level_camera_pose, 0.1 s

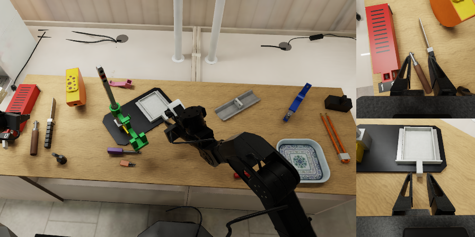R -28 698 427, -52 50 69, 80 0 60, 22. L -493 633 406, 15 72 68, 98 0 -21, 29. Camera 774, 0 85 53, 100 0 0
R493674357448550569580500560022 L377658352515572568598500479029

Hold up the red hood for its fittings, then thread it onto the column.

R493674357448550569580499560023 L369661350510573568599499486029
